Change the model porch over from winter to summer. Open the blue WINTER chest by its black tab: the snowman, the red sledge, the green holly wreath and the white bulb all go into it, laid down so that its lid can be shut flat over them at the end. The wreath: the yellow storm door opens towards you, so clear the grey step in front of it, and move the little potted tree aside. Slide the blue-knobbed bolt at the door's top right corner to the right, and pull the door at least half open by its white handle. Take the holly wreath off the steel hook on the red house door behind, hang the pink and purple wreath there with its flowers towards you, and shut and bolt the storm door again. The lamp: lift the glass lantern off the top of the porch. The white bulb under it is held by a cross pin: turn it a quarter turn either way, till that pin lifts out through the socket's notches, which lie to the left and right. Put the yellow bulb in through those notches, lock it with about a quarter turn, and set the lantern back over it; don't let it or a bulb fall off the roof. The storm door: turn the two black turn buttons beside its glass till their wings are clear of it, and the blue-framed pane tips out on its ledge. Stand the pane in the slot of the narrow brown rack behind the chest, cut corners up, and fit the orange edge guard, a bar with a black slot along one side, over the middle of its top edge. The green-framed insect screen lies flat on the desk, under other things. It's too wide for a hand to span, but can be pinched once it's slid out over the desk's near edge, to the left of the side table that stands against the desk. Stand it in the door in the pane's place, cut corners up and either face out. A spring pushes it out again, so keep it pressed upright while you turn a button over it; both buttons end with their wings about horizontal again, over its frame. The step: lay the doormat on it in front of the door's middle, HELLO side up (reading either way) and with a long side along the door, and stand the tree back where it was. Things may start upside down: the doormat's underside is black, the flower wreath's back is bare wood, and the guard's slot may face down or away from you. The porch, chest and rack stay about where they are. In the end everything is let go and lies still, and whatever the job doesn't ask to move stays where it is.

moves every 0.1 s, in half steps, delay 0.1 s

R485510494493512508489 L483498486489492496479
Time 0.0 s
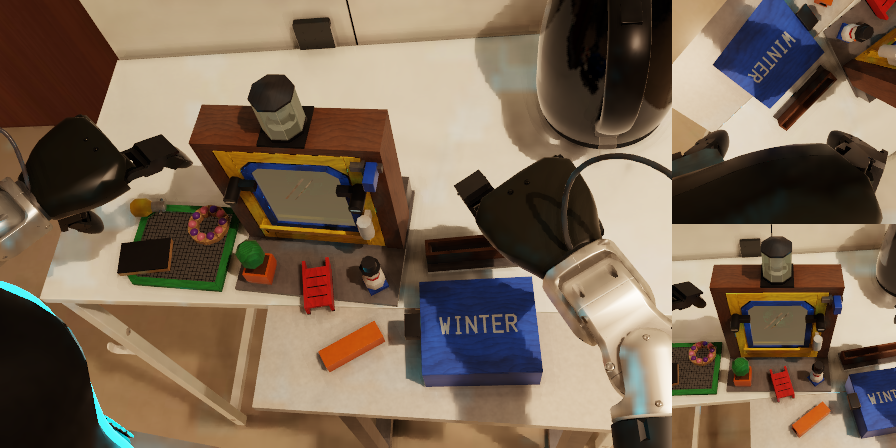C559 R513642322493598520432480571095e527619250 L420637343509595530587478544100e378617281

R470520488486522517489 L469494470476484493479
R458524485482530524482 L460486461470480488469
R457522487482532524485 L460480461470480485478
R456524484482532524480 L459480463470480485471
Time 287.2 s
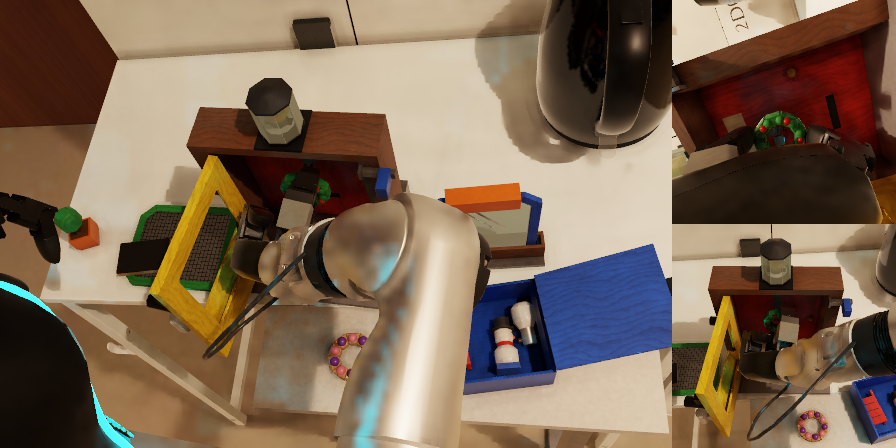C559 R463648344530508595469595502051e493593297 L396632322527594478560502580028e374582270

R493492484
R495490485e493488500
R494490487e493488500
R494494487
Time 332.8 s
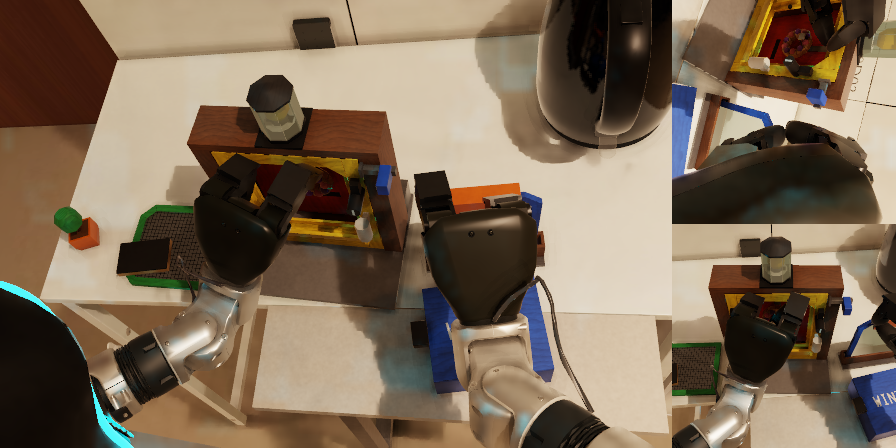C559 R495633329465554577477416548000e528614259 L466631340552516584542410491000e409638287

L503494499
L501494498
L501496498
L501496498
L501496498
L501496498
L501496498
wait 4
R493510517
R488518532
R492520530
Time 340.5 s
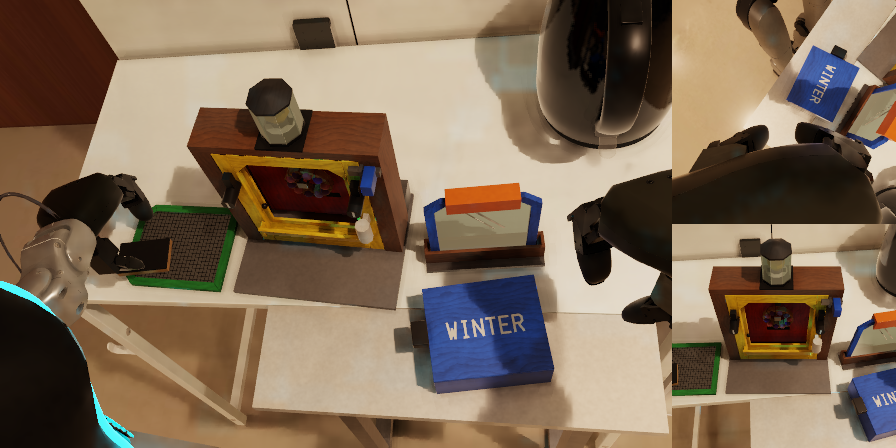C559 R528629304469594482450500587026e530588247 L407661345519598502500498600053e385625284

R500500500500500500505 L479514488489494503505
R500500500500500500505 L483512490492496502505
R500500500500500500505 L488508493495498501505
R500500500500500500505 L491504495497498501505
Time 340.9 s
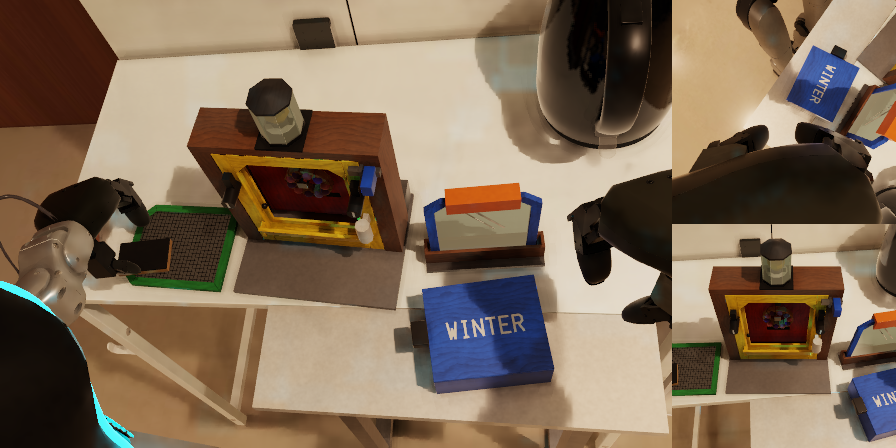C559 R528629304469594482450500587026e530588247 L405663344518598498498502600053e385625284

R500500500500500500505 L497502498500498500505
R500500500500500500505 L498500499500500500505
R500500500500500500505 L499498502500500500505
R500500500500500500505 L502498501500500500505
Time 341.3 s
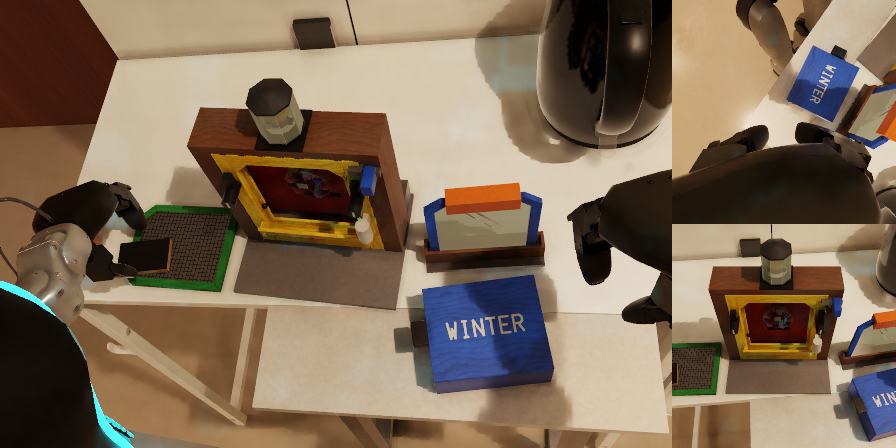C559 R528629304469594482450500587026e530588247 L404663343518598498497503600053e384625283

R500500500500500500505 L502498501500500500505
R500500500500500500505 L502510501500500500505
R500500500500500500505 L503520502500498500505
R500500500500500500505 L503526499502498501505
R500500500500500500505 L503522499500498500505
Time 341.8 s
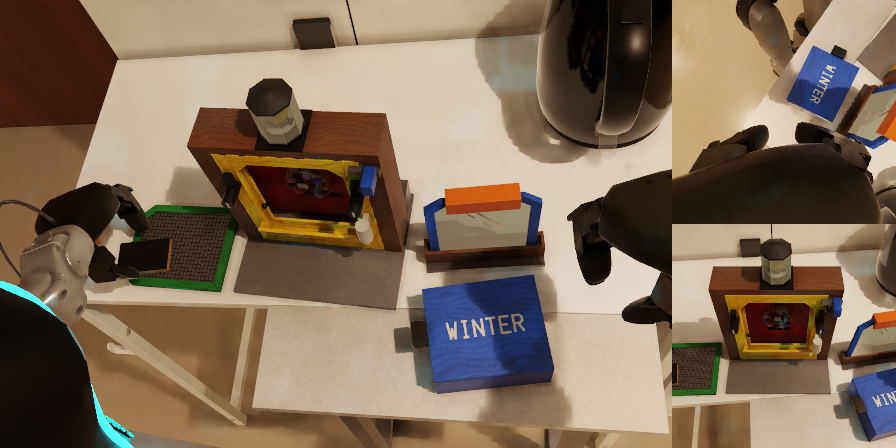C559 R528629304469594482450500587026e530588247 L405666344518598498496503600053e385626283

R500500500500500500505 L503518499502500501505
R500500500500500500505 L503520499499500502505
R500500500500500500505 L504520500499502502505
R500500500500500500505 L503520499499502502505
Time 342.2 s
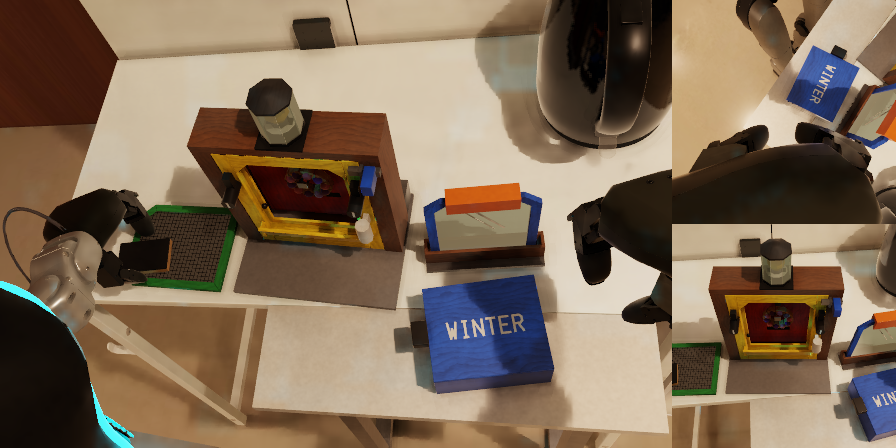C559 R528629304469594482450500587026e530588247 L405669343519598498495503600053e386627283

R500500500500500500505 L504514500502502501505
R500500500500500500505 L504508500502502501505
R500500500500500500505 L503506499502502501505
R500500500500500500505 L501504498499500502460
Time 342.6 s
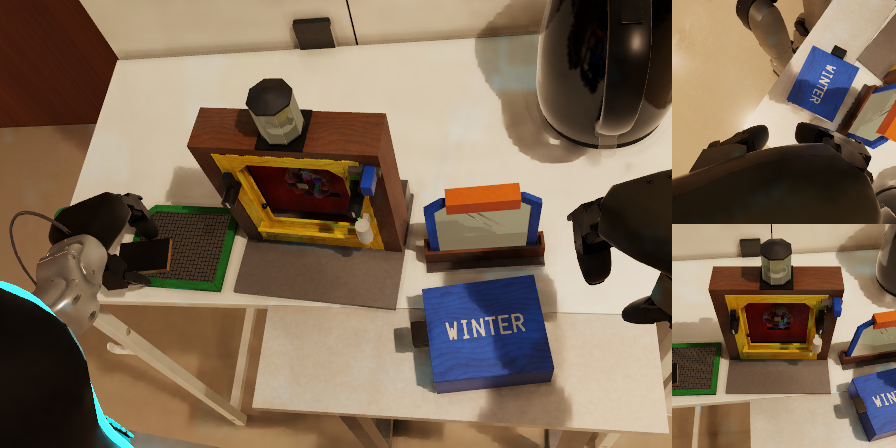C559 R528629304469594482450500587026e530588247 L405670344519598499496502600053e387628283

R500500500500500500505 L501504498499500502460
R500500500500500500505 L502504497499500502460
R500500500500500500505 L504504498499502502465
R500500500500500500505 L504504498499502502465
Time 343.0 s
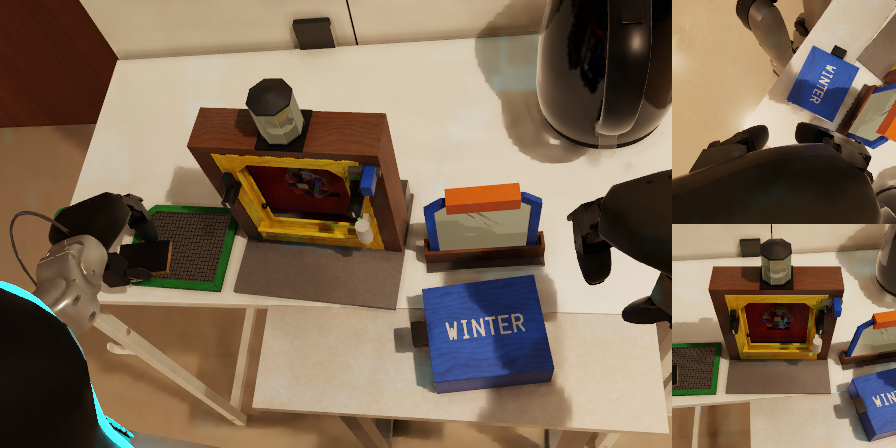C559 R528629304469594482450500587026e530588247 L405670344518598499496502600039e387628283

R500500500500500500505 L502504497500500500465
R500500500500500500505 L501504498
R500500500500500500505
R500500500500500500505 L502504497
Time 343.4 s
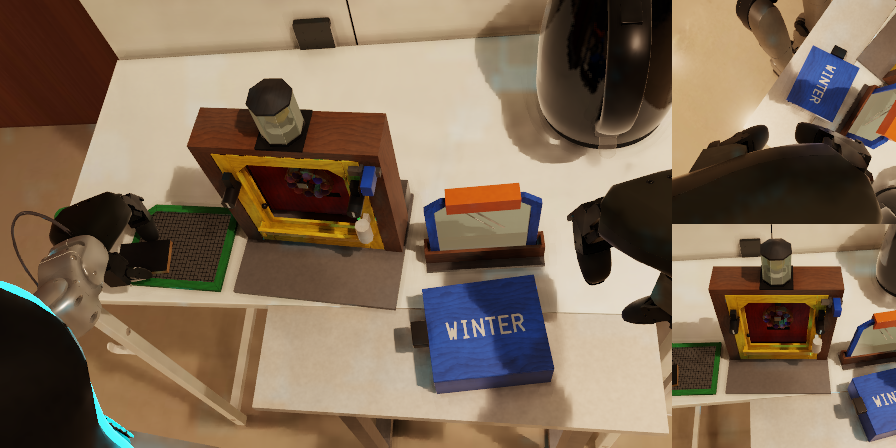C559 R528629304469594482450500587026e530588247 L405670344518598500496501600039e387628283

R500500500500500500505 L501502498
R500500500500500500505 L501502498
R500500500500500500505 L501504498
R500500500500500500505 L501504498
R500500500500500500505 L501502498
R500500500500500500505 L501504498
R500500500500500500505 L502504497
R500500500500500500505 L499504497
R500500500500500500505 L499502497
R500500500500500500505 L502504497
R500500500498500499505 L502484497
R500500500500500500505 L502464497
R500502500500500500505 L511450493509506501490
L516446493523510504490
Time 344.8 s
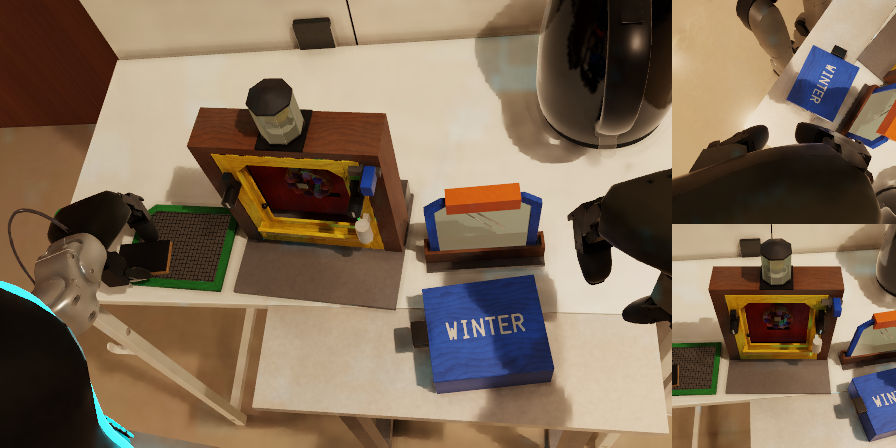C559 R528629304470594482450500587026e530588247 L406666342518598498497502600039e386627282

L526446492536516505490
L530446492544518504490
L533444491545518505490
L535442492547518506490
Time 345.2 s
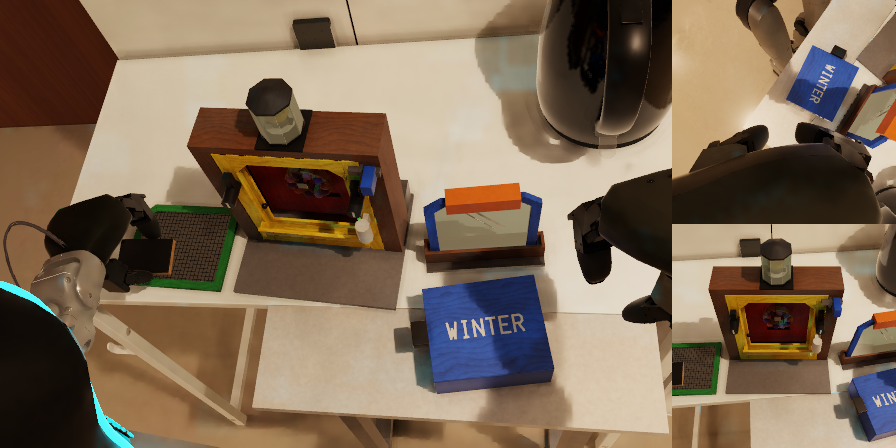C559 R528629304469594482450500587026e530588247 L411660339517597516507483598039e384627277

L535444490547520506490
L537450484547520506490
L539450483547522506490
L541448484548522505490
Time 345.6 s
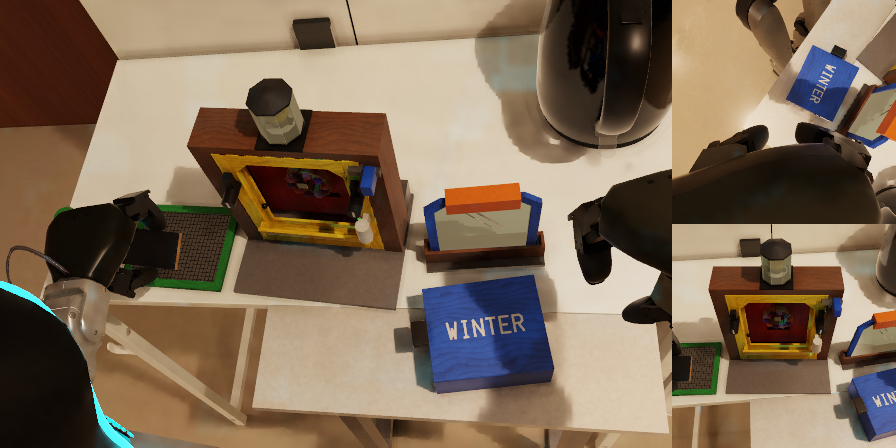C559 R528629304470594482450500587026e530588247 L417652336516591539519458589039e383628272

L541448484545522505490
L540450482544522504490
R473490507499490509512 L539454481542520503490
R444482516501480519512 L537458480539520504490
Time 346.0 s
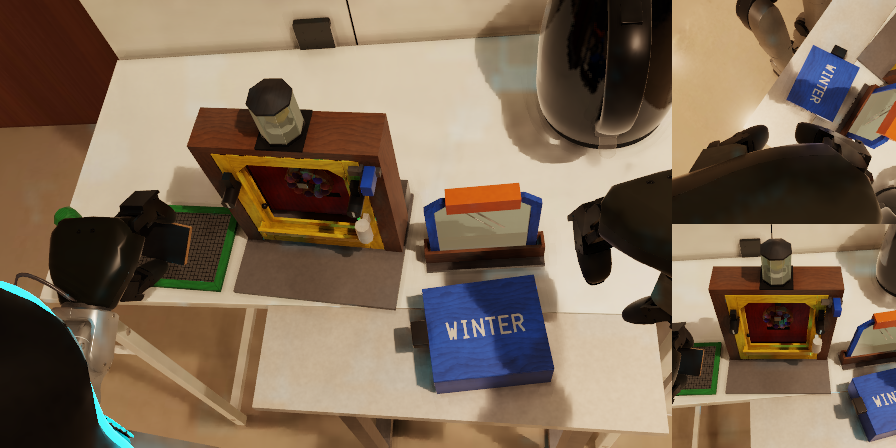C559 R527629304469593481449500586028e530588248 L424645333520579559530438573039e382629269

R442478517502480520510 L530466485530516504490
R441474519503480523517 L528468484530516504490
R434472522502478524516 L529466482533516503490
R441474519501480522513 L525472484529514503490
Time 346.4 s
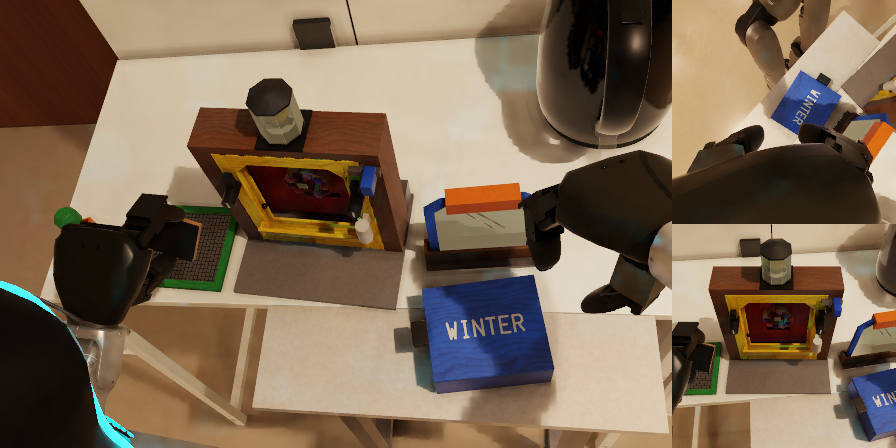C559 R516626308459588477438492578038e531591251 L428639331524567571538427556039e383629268

R441472519502480520518 L528472484529514503490
R435472520503478523516 L529470482530514504490
R441474519501480522513 L526474483526514503490
R441474519501480522518 L526472483529514503490
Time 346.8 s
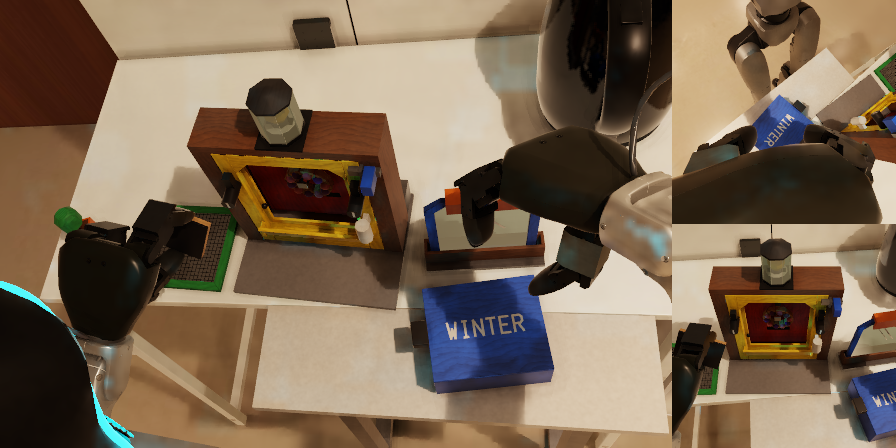C559 R505622311451583472430483570049e531595257 L433635328529555579543419540039e383630268

R435470520502478524516 L529468482530516504490
R443474518502482520513 L527472485528514504490
R443472518501482522518 L528472484529514503490
R437470521502480524516 L529470482530516504490
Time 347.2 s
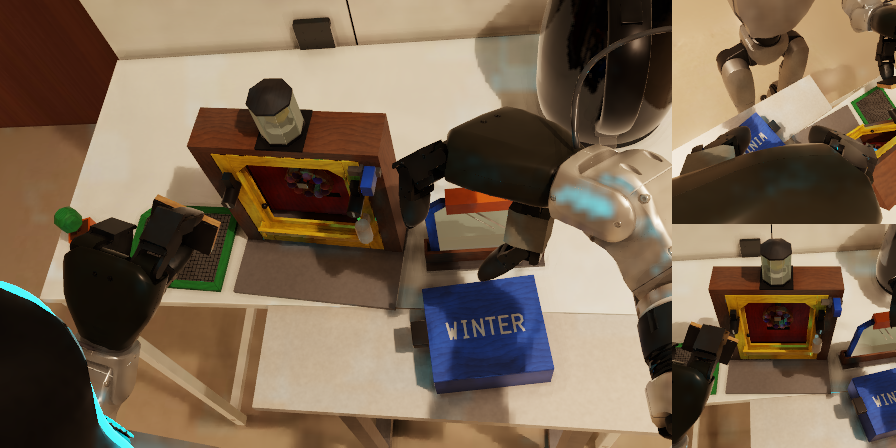C559 R495619314445576465425474561061e530598264 L437631326534542584548415523039e384630269

R442472520501480522513 L526474483526514503490
R445474519502480520518 L526472483528516504490
R437472521501478522516 L529470482530516504490
R443476518502482520513 L526474483527514502490
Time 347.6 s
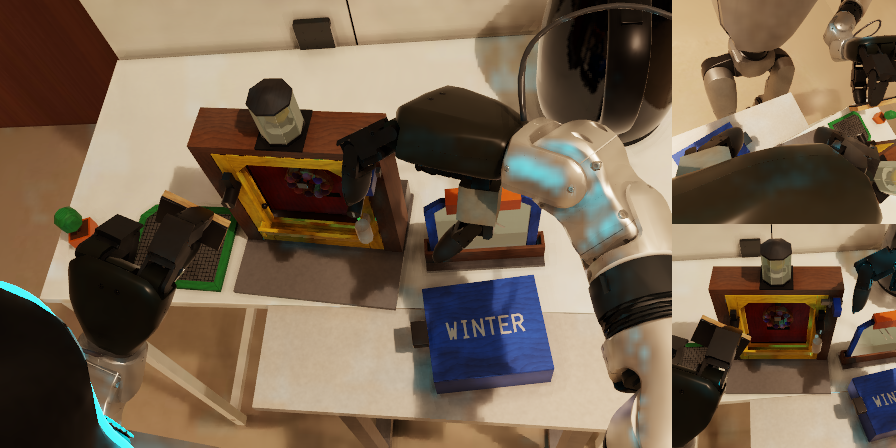C559 R483615317440568458422462550073e526602272 L442626323541527587551414503039e384630270

R443474518501482522510 L526476483527514502490
R438472520503478523508 L527472481529516503490
R444472516502478520506 L526474483526514503490
R452474516503482518505 L524476482524514502490
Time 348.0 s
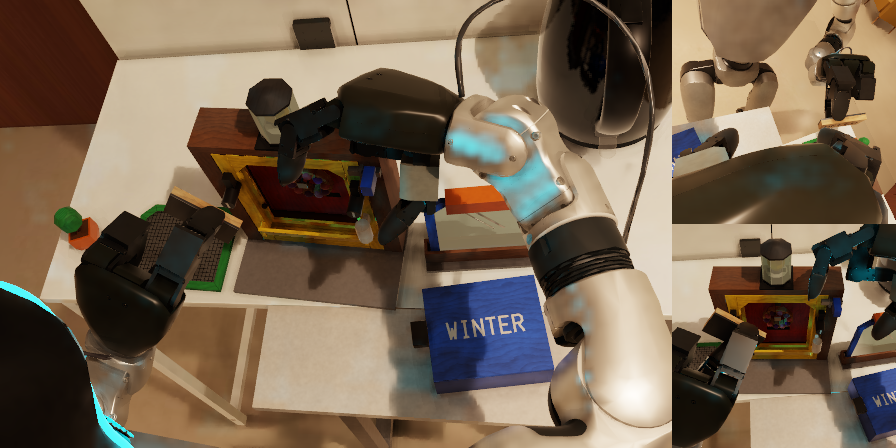C559 R472612321437560450422452540078e520605280 L446621321547513587552416485039e386631273

R454476515502484517505 L523478483522512501490
R454476513503482518505 L521480484521512503490
R466476511504486514505 L517484487517510503490
R472478509505488512505 L515486490515510502490
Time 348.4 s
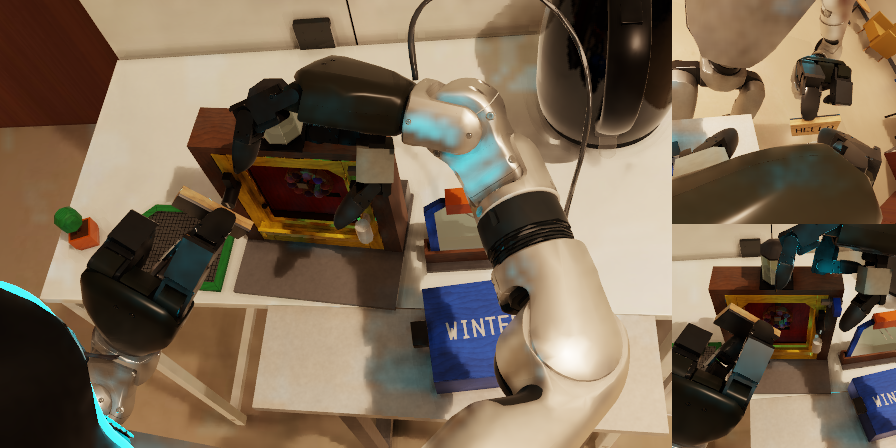C559 R465610323436554445424445534079e514607286 L449618319553503585552420471039e387631275

R477480508504490509505 L512486491513508501490
R480482507503492506500 L512488491512508500490
R482482503503492506500 L510490490509506501490
R482482503503492506500 L511490493509506501490
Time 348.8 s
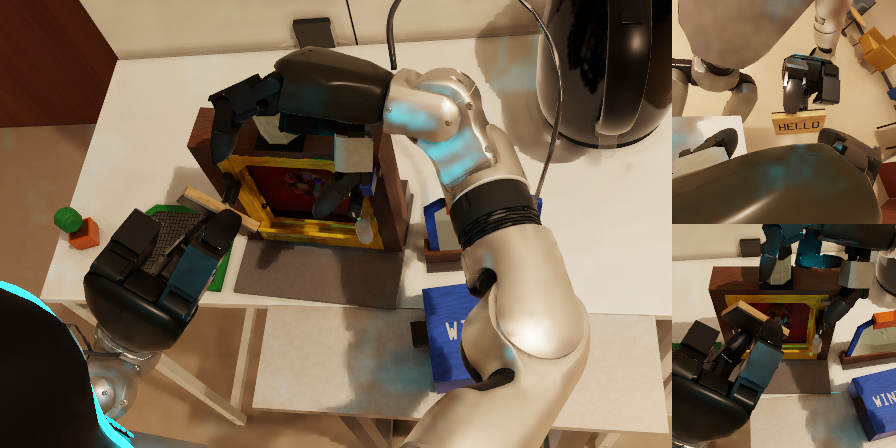C559 R462608325436551442425441531079e509608290 L451616318556497583552423463039e387631277

R480484502505492507500 L509490492509506501490
R482484503505492507500 L508490493509506501490
R486484501504494505500 L506492494505506499490
R491486499503496502500 L505496496
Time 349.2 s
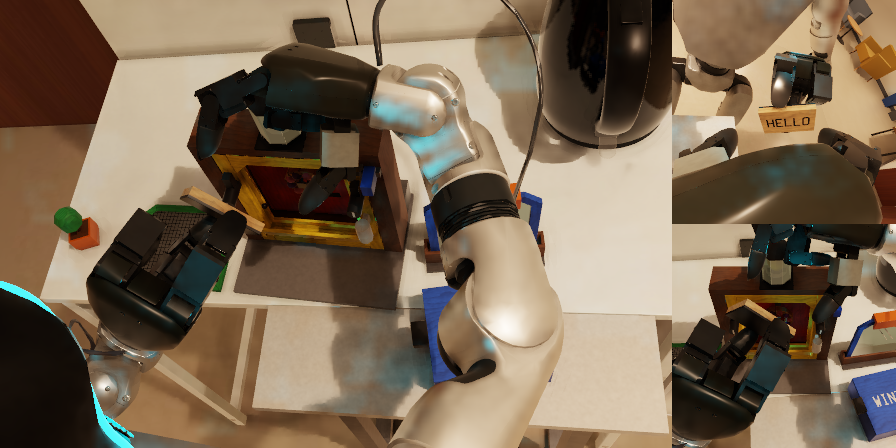C559 R459607326436549441427438529079e506608291 L453614317558493581551426457039e388631278

R495488497 Le504506493
R495488497
R495488497
R495488497
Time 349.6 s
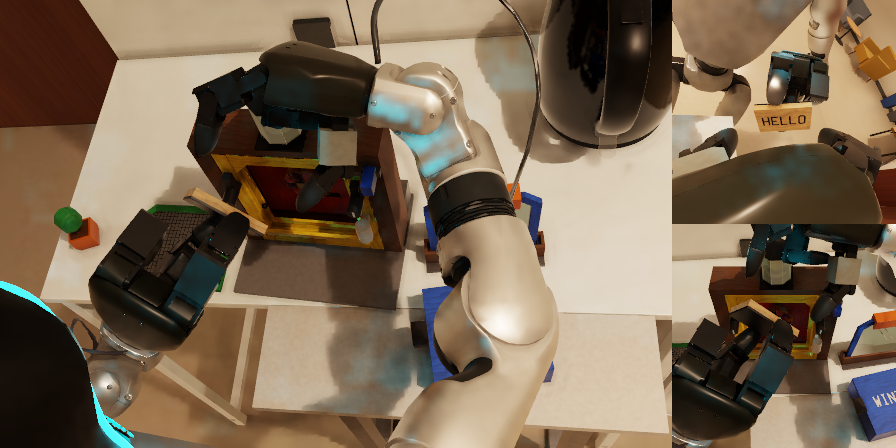C559 R459607326436549441427438528079e505608292 L453615317559493580551426456039e388632278

R495492497
R497496498
R498498496
hold
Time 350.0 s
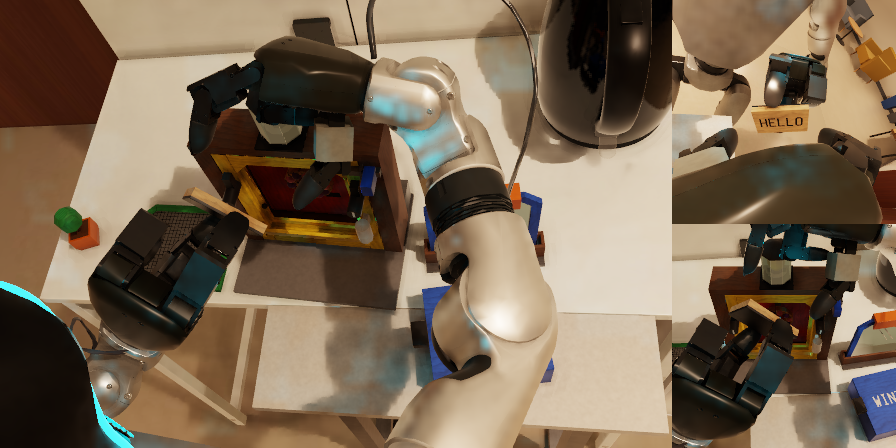C559 R459606325437550441426438527079e505607292 L453614317559493580550426456039e388632278

hold
hold
hold
R492510493
R486516488
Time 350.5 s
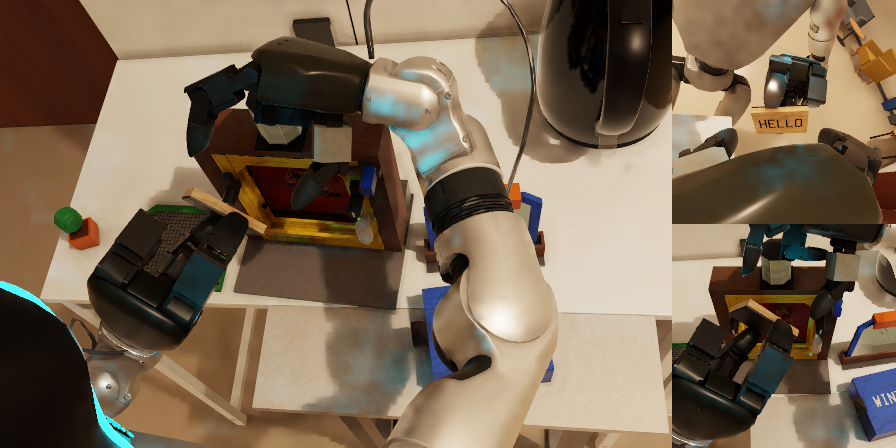C559 R458606325436549441427437527079e506607292 L453614317559493580550426456039e388632278

R483520481
R486516485
R488514489
R490512490
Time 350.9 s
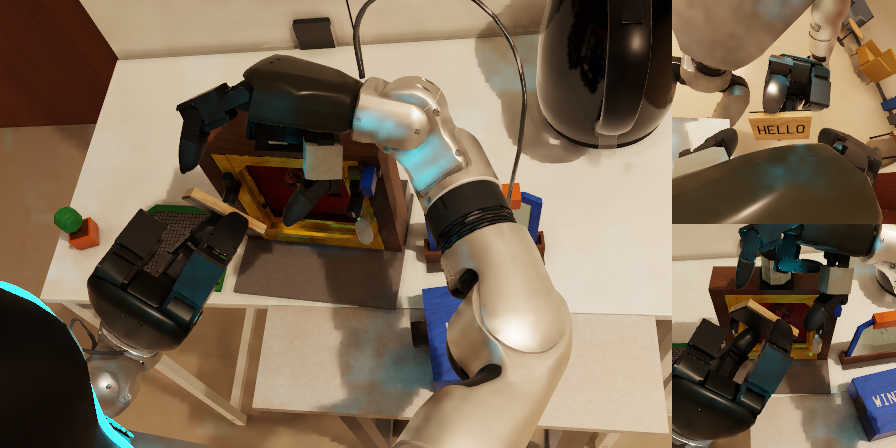C559 R455608322437549440427437526079e508609290 L453614317559493580550425456039e388632277

R490512490
R490512490
R490512490
R494510494
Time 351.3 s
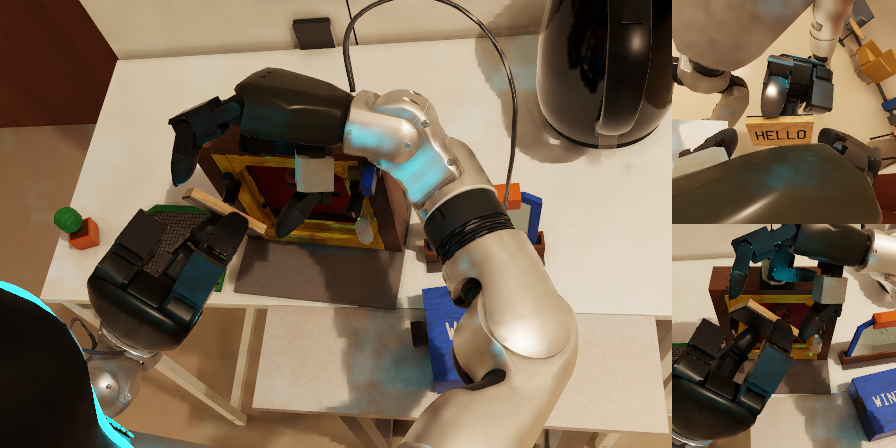C559 R454610320437549440427437526079e508610289 L453614317559493580550425456039e388632277

R498506496
hold
R500504500500500500460
R500504500500500500460
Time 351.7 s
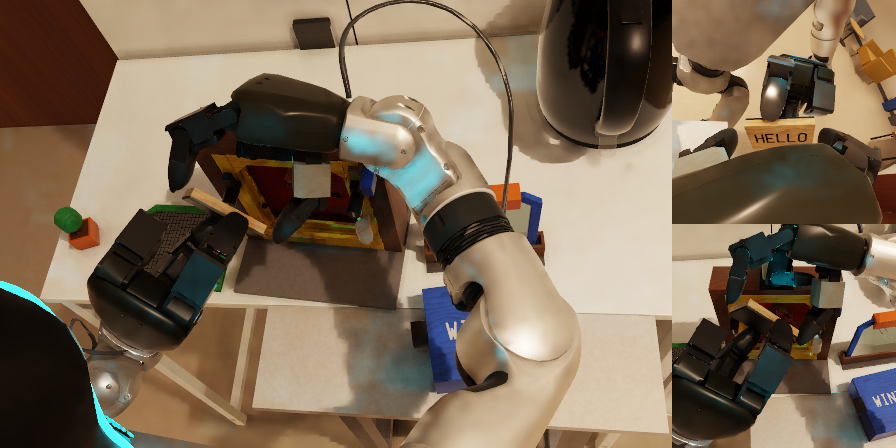C559 R453610320437550440426438526073e509610289 L453614317559493580550425456039e388632277

R502504501500500500460
R500502500501500498460
R500502500501500498460
R500500500500500500460
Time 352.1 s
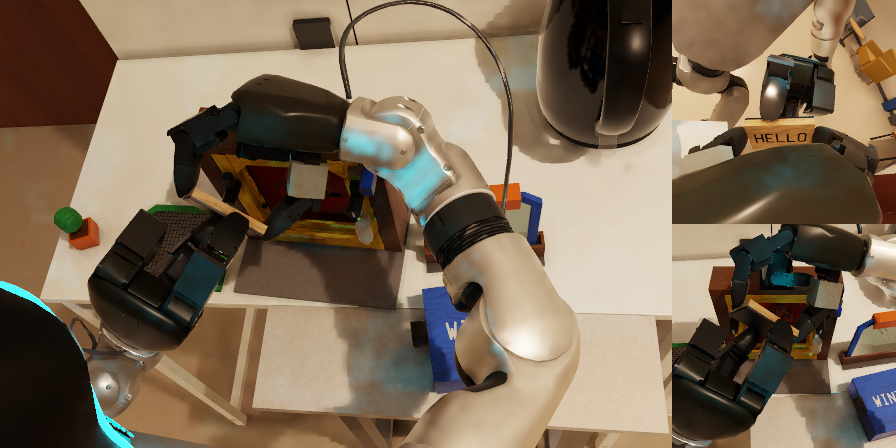C559 R453610320437550441426438526064e509610289 L453614317559493580550425457039e388632277

hold
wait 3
L500498500502498501526
L500498500502498501526
L500498500500500500521
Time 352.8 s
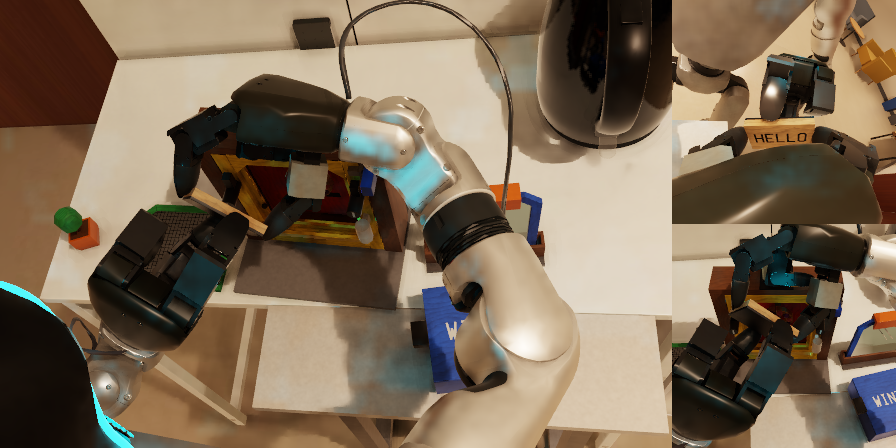C559 R453611320437550440426438526064e509610289 L453614317559493581550425457045e388632277

L500502500499500502514
L502502501499500502510
L500502500499500502508
L500502500500500500507
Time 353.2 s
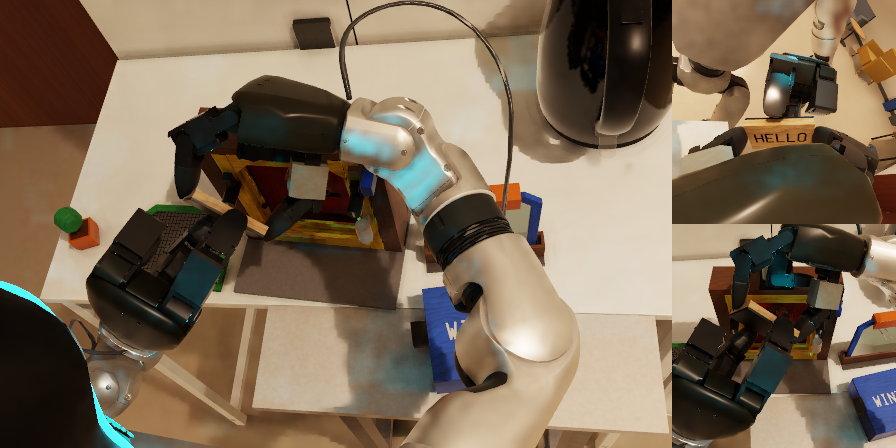C559 R453611320437550440426438526064e509610289 L453614317559493581550425457052e388632277

L500502500500500500506
L500502500500500500505
L500502500500500500505
L500502500500500500505
L500502500500500500505
L500500500500500500505
L484502479500500500505
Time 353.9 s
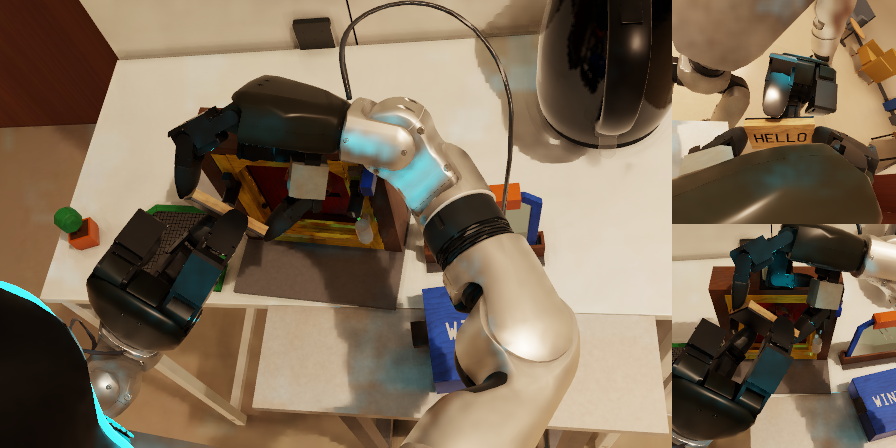C559 R453611320437550440426438526064e509610289 L453614317559493581550425456053e387631276

L468506459500500500505
L460510461497500505495
L461512475495498509495
L463526509487496518489
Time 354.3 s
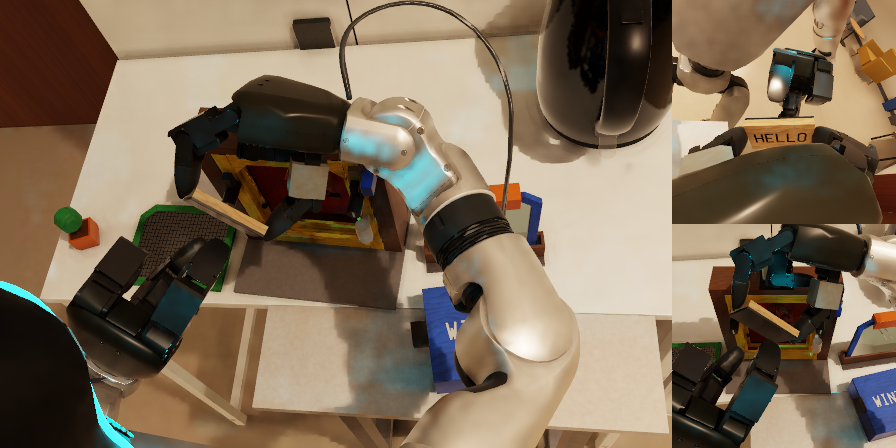C559 R453611320437550440426438526064e509610289 L447617311559497581554427458053e382628272

L463540532477492524490
L462548545472492528486
L462556550470490529490
L460556553470490531486
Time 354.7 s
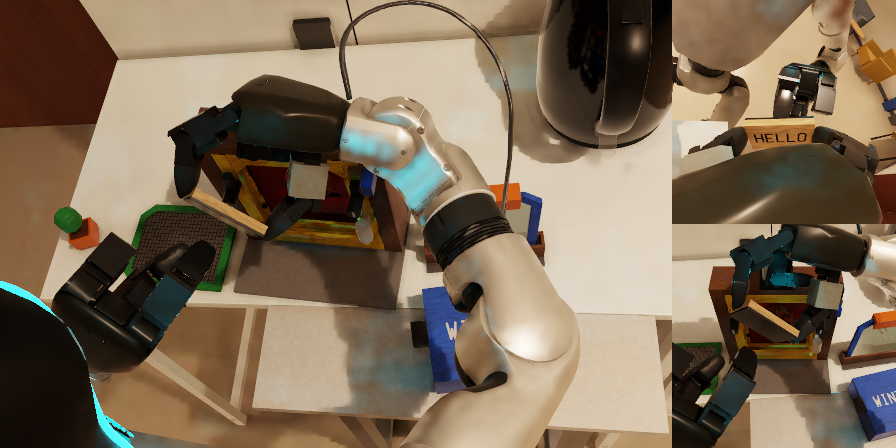C559 R453610320437550440426438526064e509610289 L441625317554518582567432470039e378621272

L460556553470490531490
R502506497512504491490 L458556552472488532486
R505512496523506481490 L458554552471488530490
R502524492531508470490 L458554552473488531486
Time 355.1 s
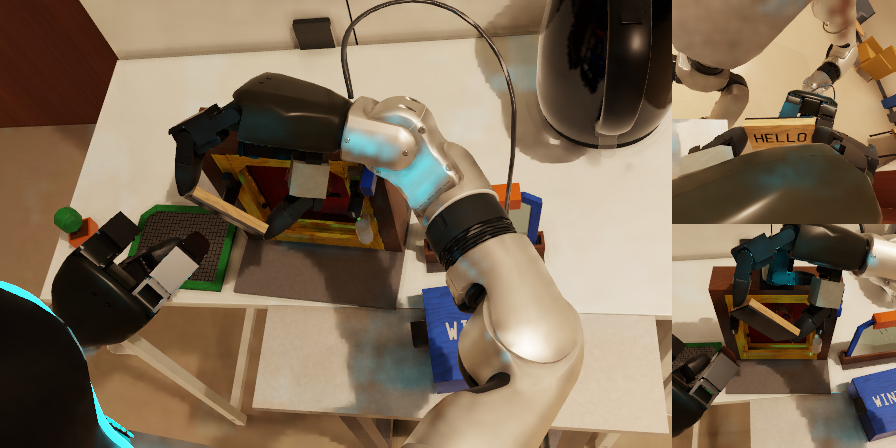C559 R454611320437555445425439525064e510609288 L434634325544541580581443485024e376616275

R500532493531508470490 L457554554472490532490
R499538495533508471490 L456556553471490534489
R498542496533508471490 L455558550469488533493
R498548499533510471490 L453558549469488533489
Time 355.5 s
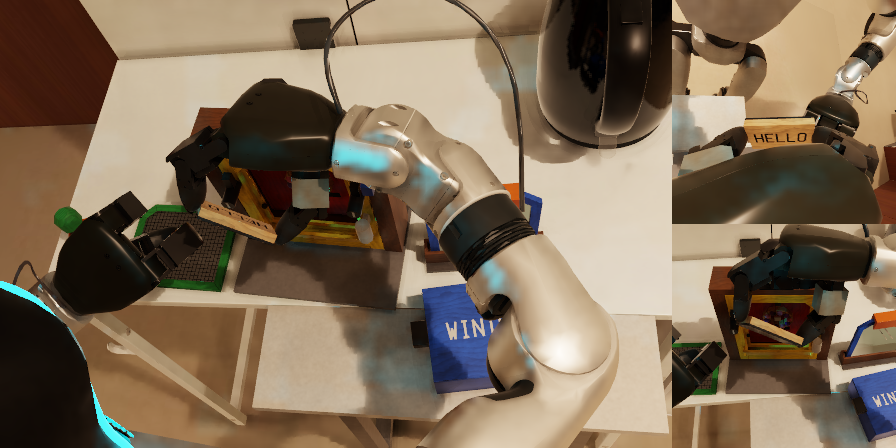C559 R454616319446575461416448517064e514607286 L428644334530561573591459497010e376613280

R500552500533510471490 L452558551472488532492
R501556503533510471490 L452558551471488534500
R501560505533510471490 L452558551472486532500
R502562508533510471490 L452554551472486532500
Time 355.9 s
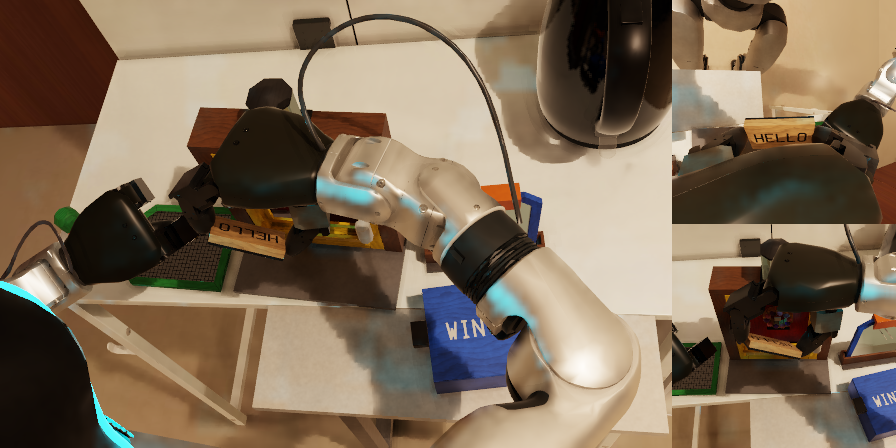C559 R454625319458589480409460513064e516608284 L422654342512577563598479507000e379613286

R504564509533510471490 L452554551472486532500
R505568512535510472490 L453550547473488531500
R505570515535510472490 L453546542477490528500
R506572517536510470490 L463526527486492520500
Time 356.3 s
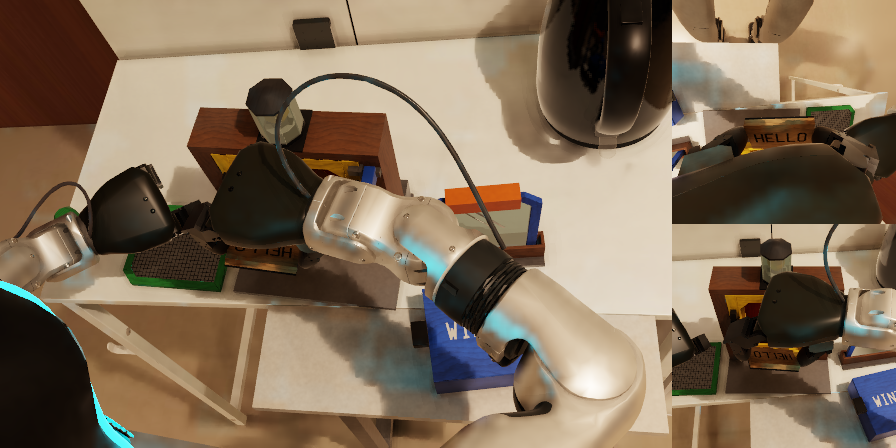C559 R454636321473596500404473512064e517611282 L417663350495586550599498513000e384614292

R508576518536510470490 L476510514494494510500
R509580521535510472490e483546490 L486496508
R508582523535508472490e478548490 L491490511
R508556518525506480490 L494490510
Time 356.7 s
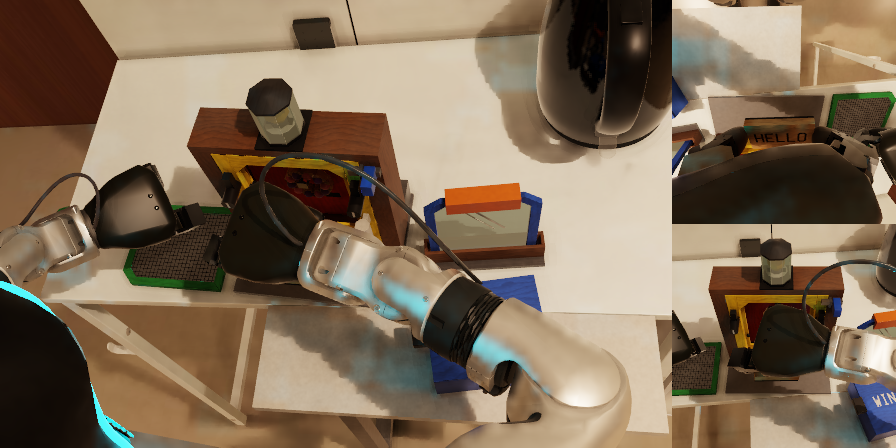C559 R454650323488597520402486512064e515617281 L414665350491588547599503514000e386615295

R513556521524508479490 L496488511
R510566519523508481490 L497490510
R509558517519506483490 L496492507
R509552512516504484490 L497494505
